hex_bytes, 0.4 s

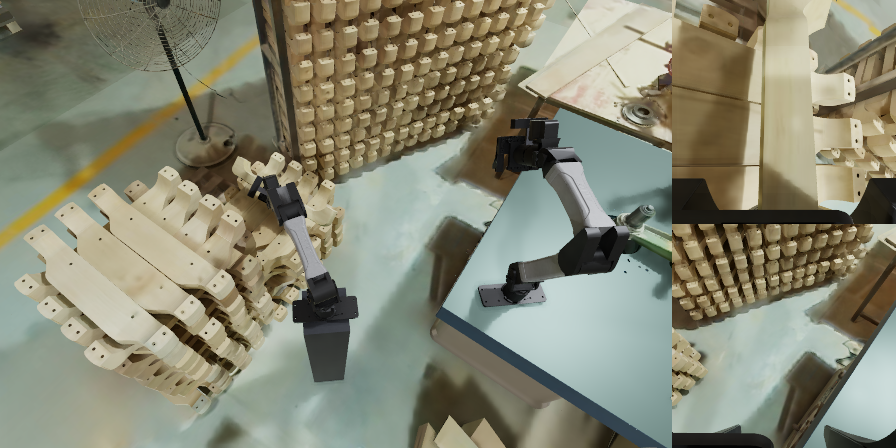R 536 876 775, -4 67 74, 100 -1 7, 74. L -235 1318 982, -26 66 70, 48 -54 69, 38. Camera 1109, 1 84 54, 100 -1 0

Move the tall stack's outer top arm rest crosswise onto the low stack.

8008008008008008000006F272194778F80F792FFF
